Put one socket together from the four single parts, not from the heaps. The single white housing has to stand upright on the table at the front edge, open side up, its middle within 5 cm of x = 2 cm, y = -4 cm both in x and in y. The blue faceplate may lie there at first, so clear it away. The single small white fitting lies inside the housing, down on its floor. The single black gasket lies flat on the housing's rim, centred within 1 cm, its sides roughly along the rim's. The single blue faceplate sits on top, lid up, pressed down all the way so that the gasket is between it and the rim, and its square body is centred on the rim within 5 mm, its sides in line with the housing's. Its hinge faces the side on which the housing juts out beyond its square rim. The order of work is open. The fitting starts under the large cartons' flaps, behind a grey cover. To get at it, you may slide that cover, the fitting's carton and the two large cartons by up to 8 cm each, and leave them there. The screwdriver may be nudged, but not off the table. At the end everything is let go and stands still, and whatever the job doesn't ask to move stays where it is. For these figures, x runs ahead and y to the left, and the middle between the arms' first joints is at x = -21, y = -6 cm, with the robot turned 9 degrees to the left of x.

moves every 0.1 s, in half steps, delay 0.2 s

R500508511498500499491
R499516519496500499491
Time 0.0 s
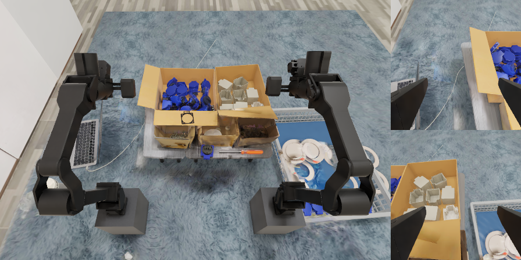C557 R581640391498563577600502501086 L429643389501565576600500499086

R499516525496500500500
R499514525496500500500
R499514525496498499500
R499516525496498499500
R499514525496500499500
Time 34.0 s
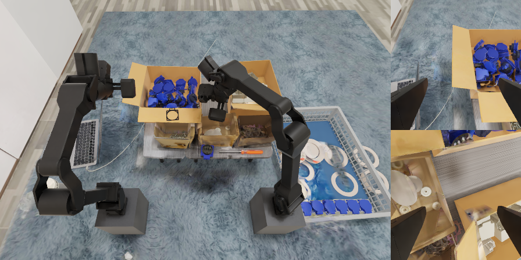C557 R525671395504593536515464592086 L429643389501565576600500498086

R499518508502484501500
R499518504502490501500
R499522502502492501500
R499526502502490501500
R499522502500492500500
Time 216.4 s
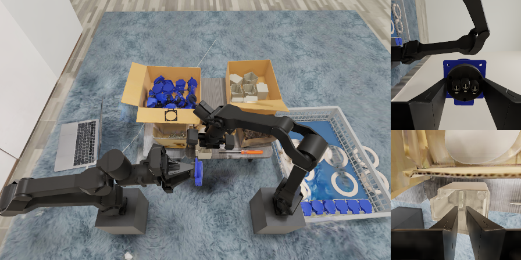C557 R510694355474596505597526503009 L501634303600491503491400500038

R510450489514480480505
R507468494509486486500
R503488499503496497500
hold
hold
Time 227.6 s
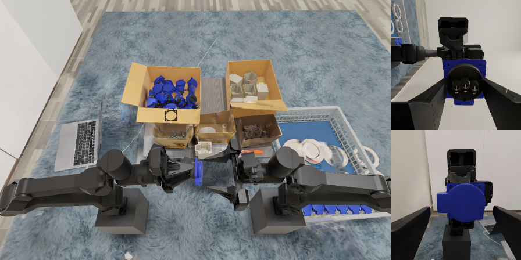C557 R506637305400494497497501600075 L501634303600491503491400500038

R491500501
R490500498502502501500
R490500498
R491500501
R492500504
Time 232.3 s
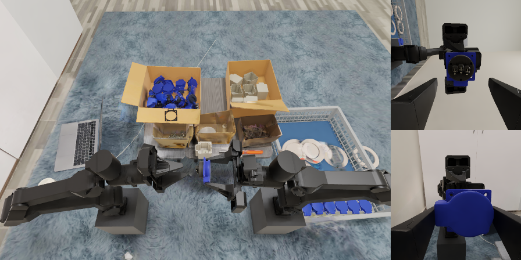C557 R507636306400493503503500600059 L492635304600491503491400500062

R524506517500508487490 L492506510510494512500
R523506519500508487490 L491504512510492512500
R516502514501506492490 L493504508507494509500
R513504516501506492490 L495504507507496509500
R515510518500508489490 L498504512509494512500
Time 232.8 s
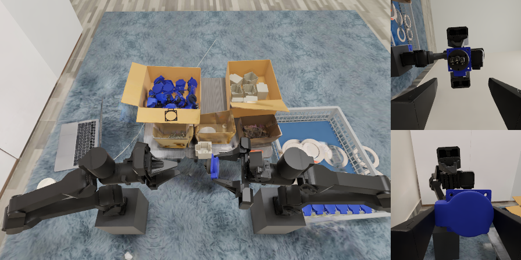C557 R512638310401504510510499599059 L490636306600500508500400492062

R518510521500510487490 L498506512509494512500
R518510521500508487490 L497506514509494512500
R516508521500508487490 L500506513509494512500
R516508521498508489490 L498504512510494512500
R517508519498510489490 L498506512510494512500
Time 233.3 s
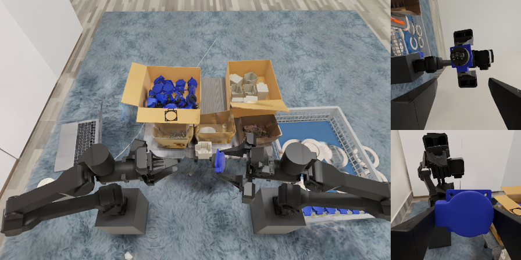C557 R516641315402513516516498599059 L489638308599508512510402485062

R519510524499512487490 L497506514510494514500
R518508521499510487490 L498506512508496514500
R516508521500510489490 L498504512507496511500
R515510518498508489490 L500506513509496512500
R516510521498510489490 L498504512510496512500
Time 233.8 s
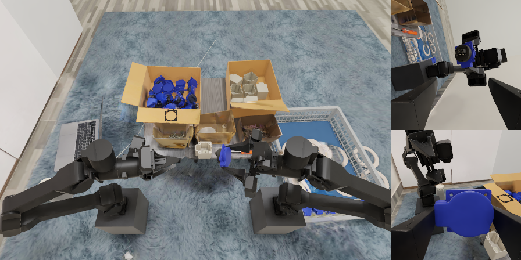C557 R521643321407525526526497597059 L489640312597518518522405478062

R517510523496512488490 L497506514510496514500
R518510521496510488490 L497508514509494516500
R515506518497508490490 L498506510508496514500
R515508518497508490490 L498504512509496512500
R515508518496510488490 L498506512508498514500
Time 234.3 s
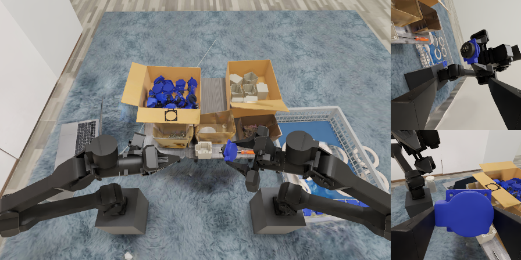C557 R526646326412534533534497594059 L488642315593528523534410472062

R517510523494512487490 L497506514510498514500
R518508521496510488490 L497506514509498516500
R515508518497510490490 L498504512507496511500
R513508517495510492490 L498504510507498511500
R514510520493510491490 L498508512507498515500
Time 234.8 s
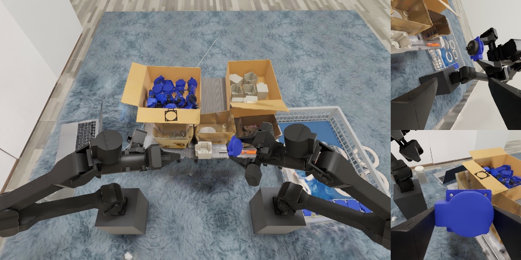C557 R530648331419544539542497591059 L488643318589537527545417467062

R517512523493512489490 L497506514509498516500
R518510521493512489490 L497508514509500516500
R513506517495510492490 L498504512507500511500
R513506517495510492490 L498504510506498513500
R515508518493510491490 L498506510507498515500
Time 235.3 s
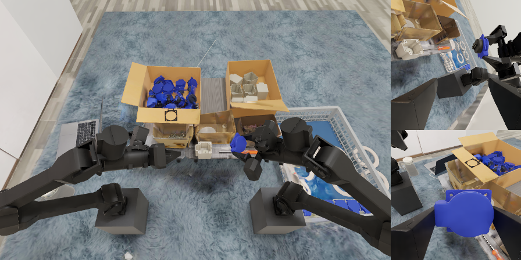C557 R534651335427553543550499587059 L487645321584545530554425462062

R517510523491512490490 L497504514509498516500
R517510523491512490490 L496506516509500516500
R513508516494508493490 L498504510506500513500
R513506516494508493490 L498504510506500513500
R514510520493512491490 L498504512507502515500
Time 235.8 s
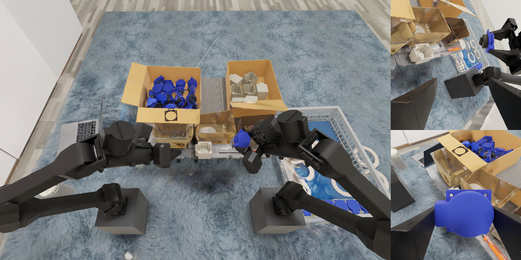C557 R538654340436562546558500582059 L486647323577554534563435458062

R517510523491514490490 L495506513506502517500
R518510521491512490490 L496506511506502517500
R513506516494508493490 L498504510506502513500
R504504506 L496508518508502520500
R499500502 L495512524512504530500
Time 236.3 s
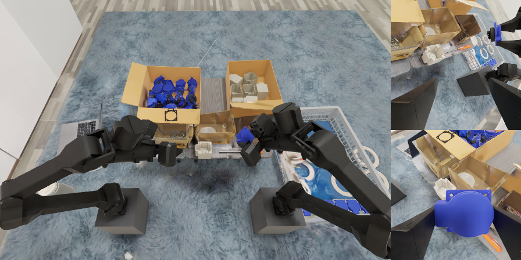C557 R541657345446570546565501576059 L486649327569563535572448454062

L496508518509502522500
L496506518506504524500
L496510522506506530500
L496508518506506524500
L496508518506506524500
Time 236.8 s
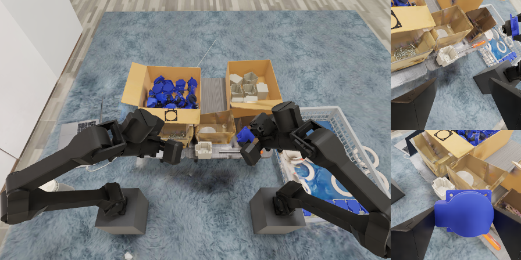C557 R541657345446570546565501576059 L484652332554575538580469448062

L494510523506508530500
L492512527508512537500
L492512527506514536500
L496506518502508522500
L498506518501502515500
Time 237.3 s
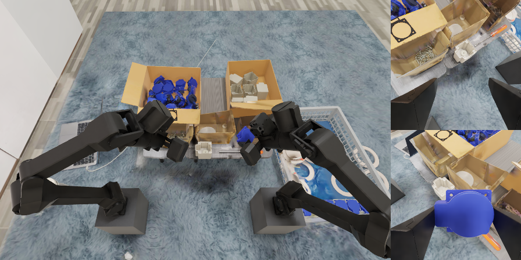C557 R541657345446570546565501576059 L482654337538585537580491441062

L495506524500498513500
L493508530498496516500
L495504519498498510500
L496504518498492506500
L495504524497486503500
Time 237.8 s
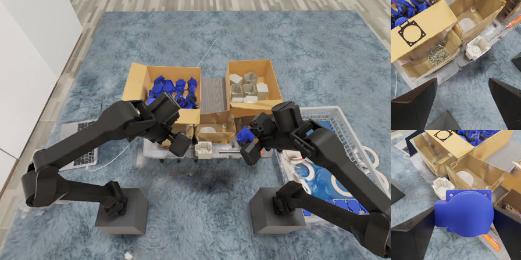C557 R541657345446570546565501576059 L481656342527589537581500441062

L495506530495482502500
L495504530493482502500
L497504520495488502500
L497502520495488502500
L495504526495486502500
